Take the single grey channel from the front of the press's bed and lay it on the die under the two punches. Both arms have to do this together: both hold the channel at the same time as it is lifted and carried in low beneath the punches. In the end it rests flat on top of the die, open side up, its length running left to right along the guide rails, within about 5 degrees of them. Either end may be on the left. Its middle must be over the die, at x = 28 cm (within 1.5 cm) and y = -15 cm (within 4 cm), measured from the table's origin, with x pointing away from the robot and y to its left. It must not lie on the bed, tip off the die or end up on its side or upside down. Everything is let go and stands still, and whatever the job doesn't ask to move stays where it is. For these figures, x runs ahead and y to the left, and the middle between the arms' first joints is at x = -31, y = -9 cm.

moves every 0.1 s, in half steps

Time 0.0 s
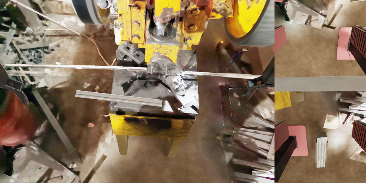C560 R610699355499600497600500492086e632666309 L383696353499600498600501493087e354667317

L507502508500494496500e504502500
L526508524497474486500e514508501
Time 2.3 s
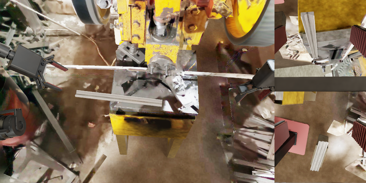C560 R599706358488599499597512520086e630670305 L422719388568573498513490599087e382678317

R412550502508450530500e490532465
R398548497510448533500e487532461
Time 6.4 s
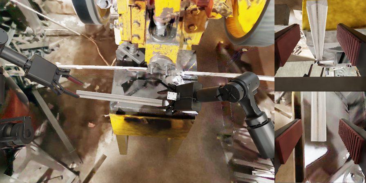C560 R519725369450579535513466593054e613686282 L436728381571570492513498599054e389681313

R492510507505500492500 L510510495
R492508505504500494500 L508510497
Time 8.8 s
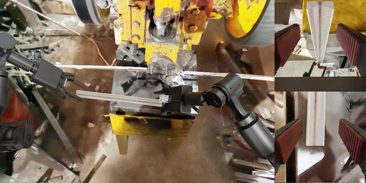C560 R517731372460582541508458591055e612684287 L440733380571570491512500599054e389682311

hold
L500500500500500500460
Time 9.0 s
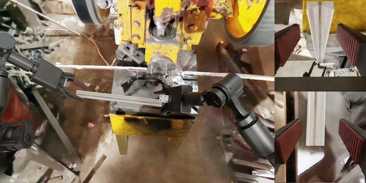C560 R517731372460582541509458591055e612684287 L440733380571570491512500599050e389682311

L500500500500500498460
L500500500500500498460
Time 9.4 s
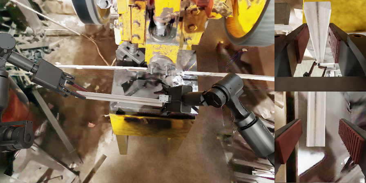C560 R517731372459582541509458591055e613684287 L440734380571570491513500599028e389682311

L500500500500500500472
L500502500500500498490
L500504500500500496490
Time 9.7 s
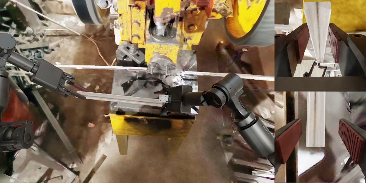C560 R517731372459582541509458591055e613684287 L440734380572569491513499599028e389682311

L500506500498500494490
L500506500
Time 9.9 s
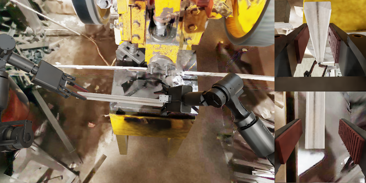C560 R517731372459582541509458591055e613684287 L441734380573567490513500599028e388682311

L498504500500500496490
L498504500500500496490
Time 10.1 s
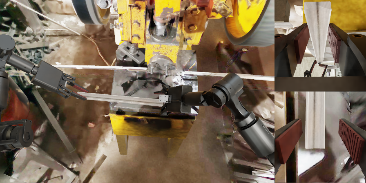C560 R517731372459582541509458591055e613684287 L441735380574567490513500599028e388682311

L500504500500500494490
L500506500
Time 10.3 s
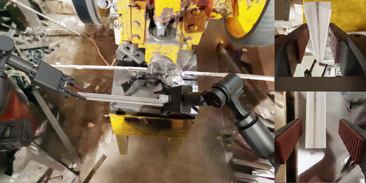C560 R517731372459582541509458591055e613684287 L440735380575566490514500599028e387682311

L500506500500500496490
L500504500500500494490
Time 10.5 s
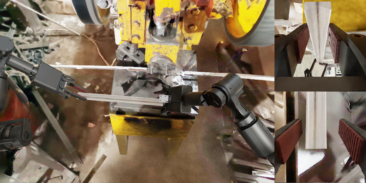C560 R517731372459582541509458591055e613684287 L441736380576564490514499599028e387682311

L498504500
L498506500498498496490
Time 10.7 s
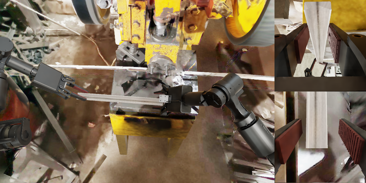C560 R517731372459582541509458591055e613684287 L440736380577563490514500599028e387682311

L500504502
hold
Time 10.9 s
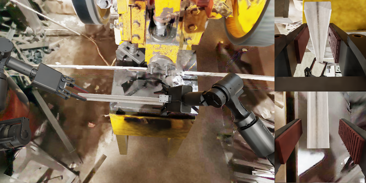C560 R517731372459582541509458591055e613684287 L440736379578562490513500599028e386682311

hold
hold
hold
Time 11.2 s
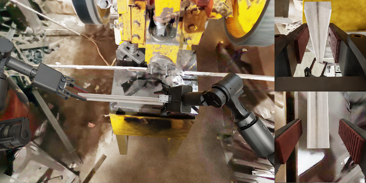C560 R517731372459582541509458591055e613684287 L440737380578562490513500599028e386682311

R500500498500500498460
R500500496500500498460
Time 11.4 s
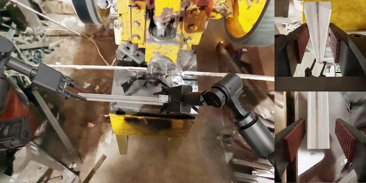C560 R517731372460582541509459591045e612684287 L440737380578562490513500599028e386682311

R498500494500500500460
R500500496500500500470
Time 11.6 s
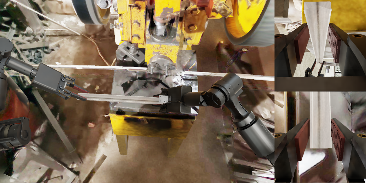C560 R517731371460582541508458591030e612684287 L440737380578562490513500599028e386682311

R500500498500500500470
R500498500500500500470
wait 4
R502494498500502502490 L502488498
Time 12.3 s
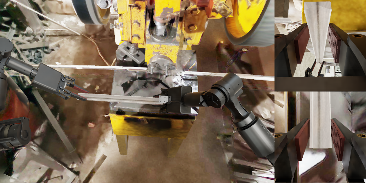C560 R517731371460582541507458591030e613684287 L440736380578562490513500599028e386682311

R502488496500502504490 L502476496500500502490
R504484496500500506490 L502472496502500504490
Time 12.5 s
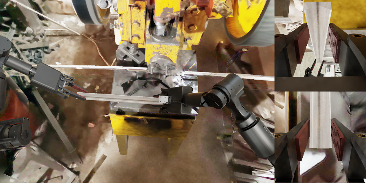C560 R516729371459581541508458590030e613684286 L440734379577562490513500599028e387682311

R504490498 L502480500
R506490500 L504482500502500504490
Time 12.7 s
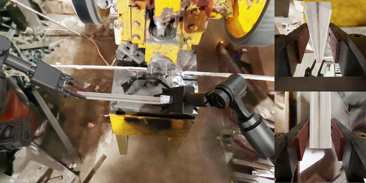C560 R517728370458581541508458590030e614684286 L441732379577563490513500599028e387682310

R506486500500500504490e523492509 L506476498
R508482499e529490508 L508472497500500504490
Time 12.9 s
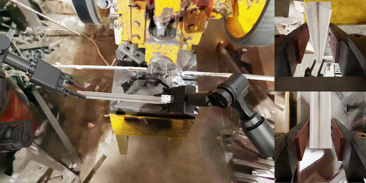C560 R517727370457580541508458590030e616683286 L441730379576564490512500599028e388682310

R508490501 L506482500
R506490502500500504490 L508480501502500504490
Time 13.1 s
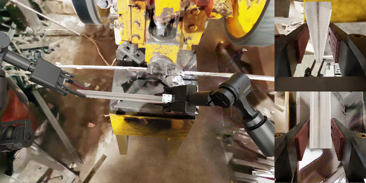C560 R518725370456579542509458590030e618683287 L441727379575566491512500599028e389682311

R510486501 L508476499
R514484501500500504490 L510472499500500504490
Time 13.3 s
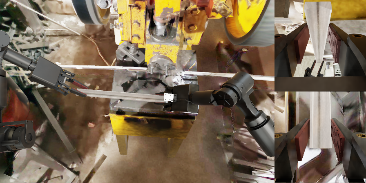C560 R519724370454579542509458590030e619682287 L442725378574566491512500599028e390682311

R508490501 L506482500
R508490501 L508482501
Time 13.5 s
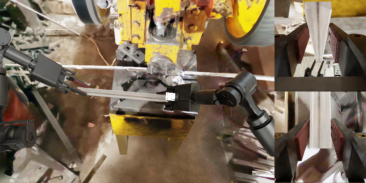C560 R520723370454578542510458590030e620682287 L443723379574567491512500599028e391682311

R510488501500500504490e529488508 L512478499502500502490e498500500
R514484503e535486508 L514474499502498504490e498500500
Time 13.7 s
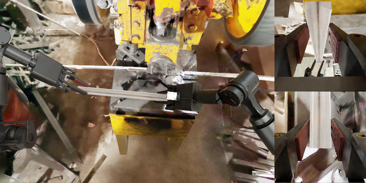C560 R521721371453578542510458590030e623681288 L444720379573568491512500599028e391681311

R512490503 L508482499
R510490503500500502490 L510482499500500502490
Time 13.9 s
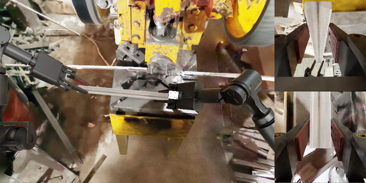C560 R521720371452577542510457590030e625680288 L445719379572569492511500599028e391681311

R514488503500500504490 L512478499500500504490
R518486503500500504490 L516474501
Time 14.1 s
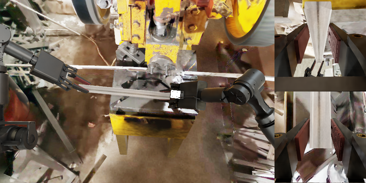C560 R523719371451576542510458590030e627680288 L446716378571570492511500599028e392681312

R512490503 L510484501
R506498502e515490509 L504494502
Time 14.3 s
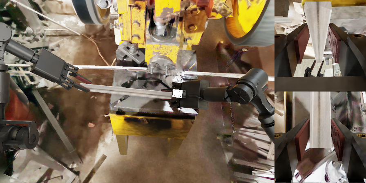C560 R524718371450576542510458590030e628679288 L447715379571570492511500599028e393681312

Re512492507
hold
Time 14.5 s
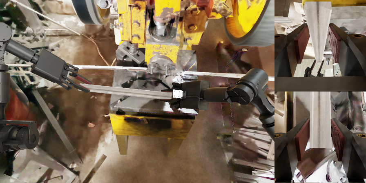C560 R524718371450576541511458590030e630678288 L448715378571570492511500599028e393681312

hold
hold
R506494504500498502490 L508490499500498502490
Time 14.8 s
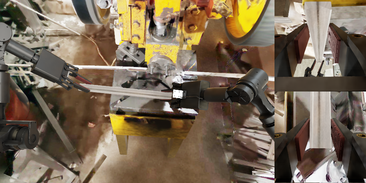C560 R524718371450576541510458590030e630678288 L448715378571570492511500599028e393681313

R514488505 L514480499
R518484505500500502490 L518478501500498504490
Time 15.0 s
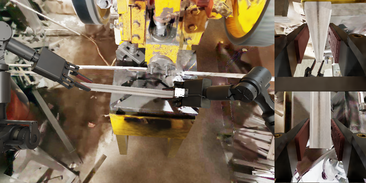C560 R526716372449575541510457590030e632677289 L449713379570571493510500600028e394680313

R518486505500500504490 L518478501
R520488505 L518478503
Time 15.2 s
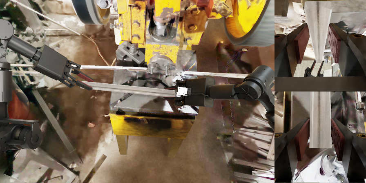C560 R527715372448575541510458590030e633677288 L450711379570571493510500600028e395680313

R522488505498500502490e530482506 L518480503500500502490e496496506
R522488507e533478508 L520482503500498504490e494496504
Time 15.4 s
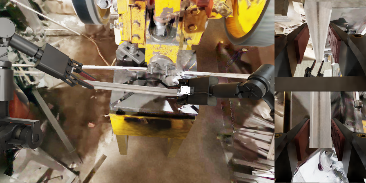C560 R530713372447575541510458590030e636675289 L453709379569572493509501600028e396679314

R522488507500498502490 L522482501
R522488507 L524484502
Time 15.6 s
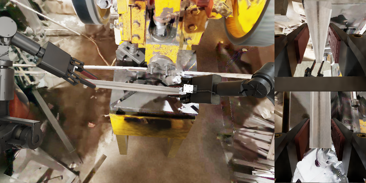C560 R532712373447574540510458590030e639673289 L455707379569573494509501600028e396679315

R524488506 L524484504
R527490508 L524486504500498502490
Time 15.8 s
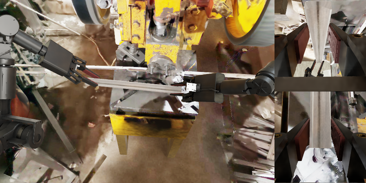C560 R534711374446574540510458590030e641672289 L457705379568573494508500600028e397678316

R527490508500498502490 L524488502e498498502
R527492508 L526490504e492498503
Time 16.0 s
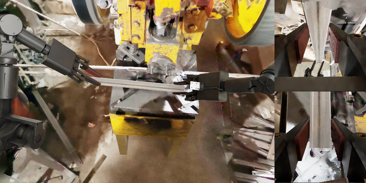C560 R537710375446574540509458590030e643671289 L460704380568573494508501600028e398678316

R527494508 L526492504
R527494508 L526496504502498500490
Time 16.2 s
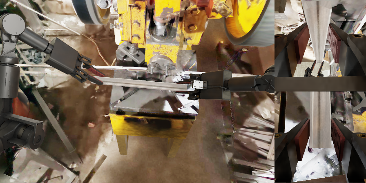C560 R539709375445574540509458590030e645670289 L462703380568573494508501600028e398677317

R527494508e524480504 L526496506
R529496508500500498490e524478504 L526500506500500498490
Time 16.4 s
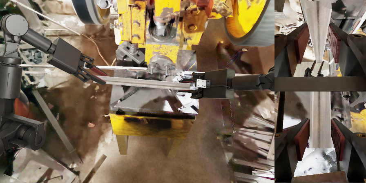C560 R542709376445574540508457590030e648668289 L465703381568573495507500600028e399677317

R529498510 L525502508e492498505
R527500510 L525504508e488498505
